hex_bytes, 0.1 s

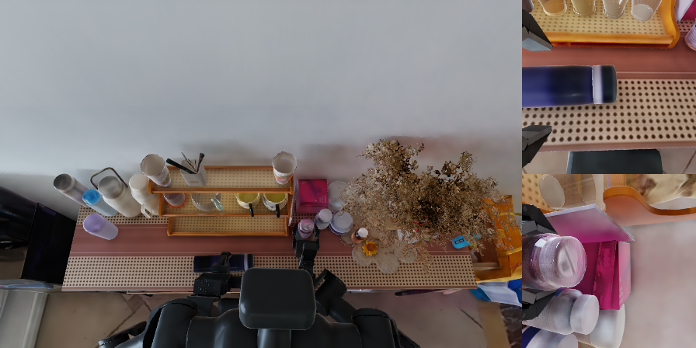R 165 1233 313, 8 25 96, 100 0 -8, 59. L -131 1224 156, 16 90 40, 0 40 -92, 88. Camera 1302, -1 92 40, 100 1 0

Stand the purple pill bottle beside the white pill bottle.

8047FD7FC80E80C7FA4A67DE7F87F47C37CB7E42C0
